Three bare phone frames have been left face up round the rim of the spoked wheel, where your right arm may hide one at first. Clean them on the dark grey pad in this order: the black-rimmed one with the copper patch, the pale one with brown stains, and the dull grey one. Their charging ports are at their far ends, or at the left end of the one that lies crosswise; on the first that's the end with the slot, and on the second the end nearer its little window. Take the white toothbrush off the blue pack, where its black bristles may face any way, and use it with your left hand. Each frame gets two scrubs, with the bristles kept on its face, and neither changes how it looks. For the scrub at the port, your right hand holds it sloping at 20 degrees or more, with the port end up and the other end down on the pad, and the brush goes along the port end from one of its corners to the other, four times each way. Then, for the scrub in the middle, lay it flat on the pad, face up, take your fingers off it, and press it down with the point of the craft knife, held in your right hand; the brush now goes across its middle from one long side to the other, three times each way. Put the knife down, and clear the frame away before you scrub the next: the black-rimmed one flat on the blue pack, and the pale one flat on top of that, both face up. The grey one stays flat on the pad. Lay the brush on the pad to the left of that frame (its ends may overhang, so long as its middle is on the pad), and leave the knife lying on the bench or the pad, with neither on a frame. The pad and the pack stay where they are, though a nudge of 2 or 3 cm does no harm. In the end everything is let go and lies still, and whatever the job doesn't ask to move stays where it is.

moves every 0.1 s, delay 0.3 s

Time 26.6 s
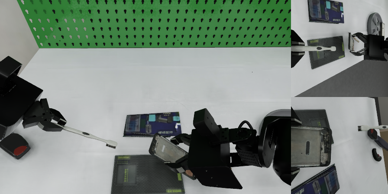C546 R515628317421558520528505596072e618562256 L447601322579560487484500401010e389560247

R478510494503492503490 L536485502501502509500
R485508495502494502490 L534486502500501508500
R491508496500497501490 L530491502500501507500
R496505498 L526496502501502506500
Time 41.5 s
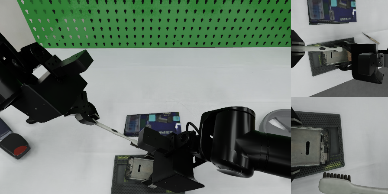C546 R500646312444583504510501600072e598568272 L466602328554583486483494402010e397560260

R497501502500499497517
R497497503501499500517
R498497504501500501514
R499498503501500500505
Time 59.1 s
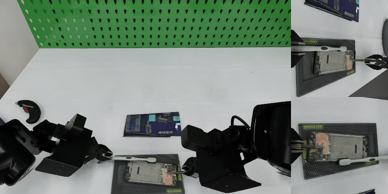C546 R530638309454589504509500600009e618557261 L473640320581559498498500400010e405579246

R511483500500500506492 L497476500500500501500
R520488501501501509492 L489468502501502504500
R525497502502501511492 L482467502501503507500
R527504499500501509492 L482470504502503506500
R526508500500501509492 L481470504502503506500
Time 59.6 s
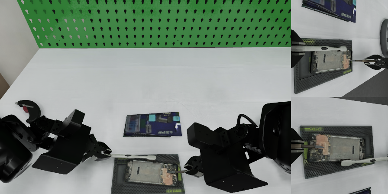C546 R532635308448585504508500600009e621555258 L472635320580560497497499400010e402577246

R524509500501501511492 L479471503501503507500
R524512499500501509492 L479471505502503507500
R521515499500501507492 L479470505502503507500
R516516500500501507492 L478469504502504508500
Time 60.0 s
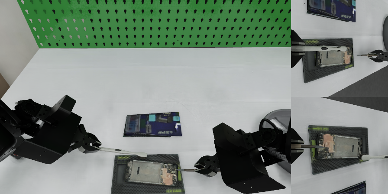C546 R538635309437577505507500600009e626553251 L466625321575566495493500400010e396571246

R513515499500501507492 L479471505502503508500
R507513499500500505492 L483474505502502506500
R503510500 L486479503501502505500
R500508500 L488482503501502504500
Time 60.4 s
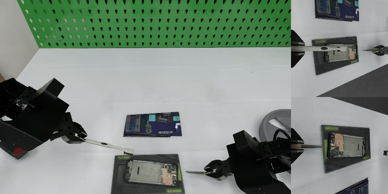C546 R547641309427568506508500600009e627555248 L456613322566575491488499401010e390563247

R500506500 L490486503501501503500
R500504500500500501492 L493490502501501502500
L494492501501501502500
L495492501
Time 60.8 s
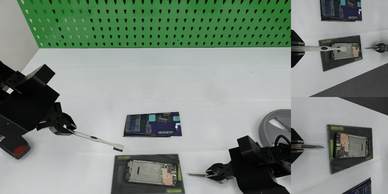C546 R549645308425566506508500600009e625558248 L451606322561579490485499401010e388558248

R499498501 L495492502501501502500
R500498501 L495493502
R500498501 L496493501501500502500
R500498501 L495493500
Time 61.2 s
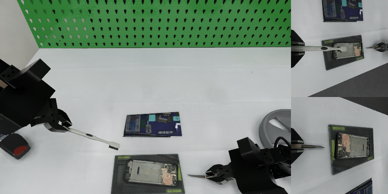C546 R549646308425566506508500600009e625559248 L448603323558580490483500401010e387556248

R500499501500500500526 L497494500
R500499501500500500526 L498497501
R500499501500500500521
R500499501500500500507
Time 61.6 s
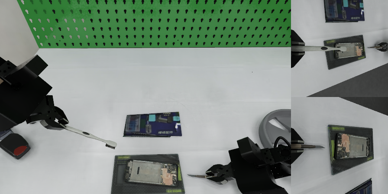C546 R549646308425565506508500600010e625558248 L447601323557582490483500401010e387555248

hold
hold
hold
hold
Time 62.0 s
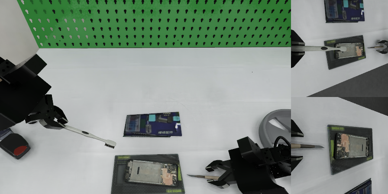C546 R549646308424565506508500600033e625558248 L447601323557582490483500401010e386555248

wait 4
R493489500500500498500
R486478501500500497500
R474478503500500495540
R469487505500500492540
R462490503500499492540
R459492503501499492533
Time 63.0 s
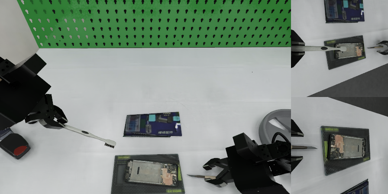C546 R545641308427568505509501600038e626556248 L447601323557582490483500401010e386555248

R458494502501499492522
R458495502500498492511
R471495501500498495500
R473495502500499496500
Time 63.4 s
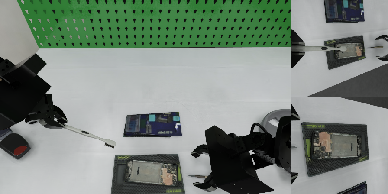C546 R533639309437577506510501600089e623557254 L447601323557582490483500401010e386555248

R476498501500500495500
R472496500500499496500e480512514
R476497500500499497500e482511511
R483499500
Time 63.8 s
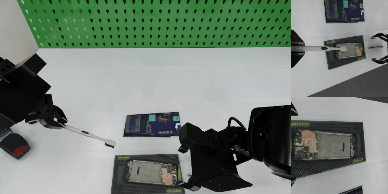C546 R523638310444583505510501600096e616560261 L447601323557582490483500401010e386555248

R486500498500499498500
R490500500
R488498500500499498500
R490499500
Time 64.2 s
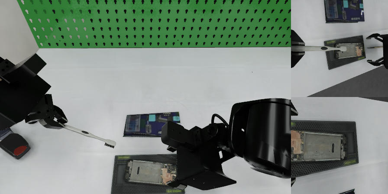C546 R515637310448585504509501600096e610563265 L447601323557582490483500401010e386555248

R490499500500500499500
R491500500500500498500
R492500501
R494500501
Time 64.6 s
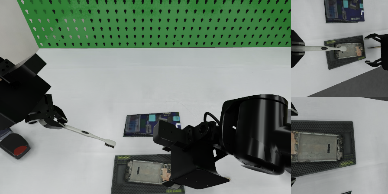C546 R512637310450587504508501600096e607564268 L447601323557582490483500401010e386555248

R498501500
hold
hold
R495509500500500500492
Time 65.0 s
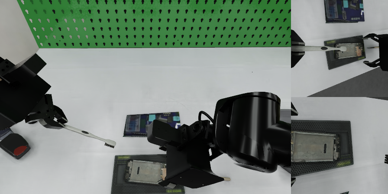C546 R510636310452587504508501600096e604565269 L447601323557582490483500401010e386555248

R491516500500500500492
R492513499500500500493
R492512498
R493512500
R493513498
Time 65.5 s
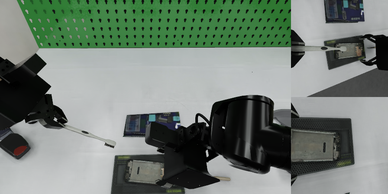C546 R508640311452588504509500600089e603566270 L447601323557582490483500401010e386555248

R494509498
R494508499
R495508499
R495508499
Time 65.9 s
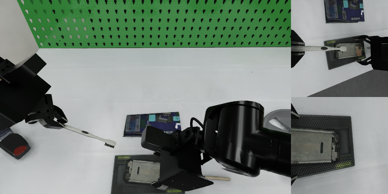C546 R506644311452588504509500600088e600568270 L447601323557582490483500401010e386555248

R496507498
R496506499
R497506499
R498504499500500500460
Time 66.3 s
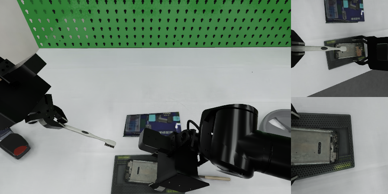C546 R504646311452588504509500600088e598569270 L447601323557582490483500401010e386555248

R499502498500500500460
R499501499500500500460
R499501499500500500460
R499501499500500500460
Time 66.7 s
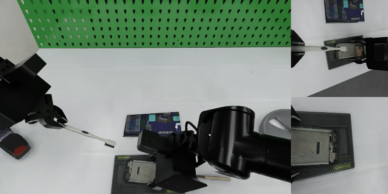C546 R504647311452588504509500600075e597570270 L447601323557582490483500401010e386555248

R500501499500500500460
hold
hold
hold
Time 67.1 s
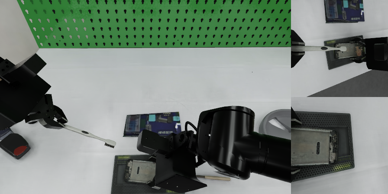C546 R504647311452588504509500600071e597570270 L447601323557582490483500401010e386555248

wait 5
R500489505
R501476511
R503476527
R505485539
R506491542
R502493527
R501495527
